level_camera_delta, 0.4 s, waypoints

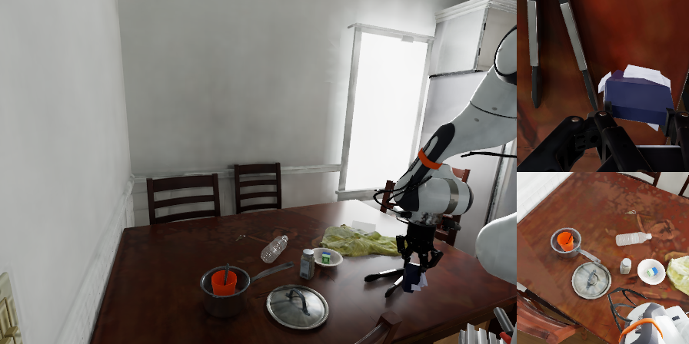R 519 480 757, -2 100 -2, 45 0 -89, 45. Camera 601, 1 22 98, 100 -3 0

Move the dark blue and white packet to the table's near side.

R508520478502500498461
